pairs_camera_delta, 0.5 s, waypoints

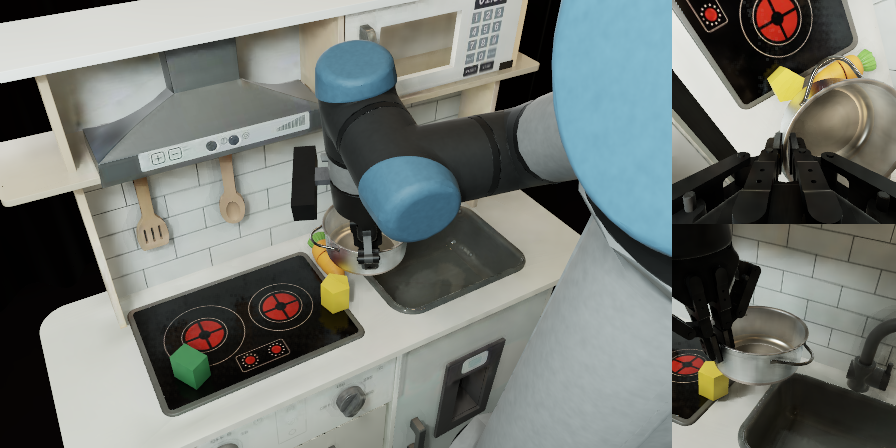R 43 40 794, 9 63 77, -1 -77 63, 6. Camera 641, 0 -78 -63

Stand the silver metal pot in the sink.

position x=+106 y=+22 z=+121 rotation rx=+0.1 ry=+19.1 rz=+15.5 grip=-6
